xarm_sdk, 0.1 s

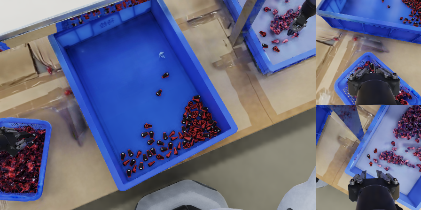R 501 -586 168, 0 0 -100, 53 -85 0, 36. L 503 339 110, 14 -39 -91, -94 -33 0, 15. Camera 195 26 1132, 24 -10 -97, -38 -92 0
right.set_servo_cartesian([500.9, -586.2, 167.6, -179.9, -0.2, 32.1])
right.set_gripper_position(339)
left.set_servo_cartesian([502.9, 339.5, 109.9, 179.9, -24.6, -70.7])
left.set_gripper_position(146)

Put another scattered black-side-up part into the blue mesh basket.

right.set_servo_cartesian([500.8, -586.2, 167.8, -179.9, -0.2, 32.1])
right.set_gripper_position(349)
left.set_servo_cartesian([513.6, 351.6, 85.4, 179.9, -24.1, -70.3])
left.set_gripper_position(0)
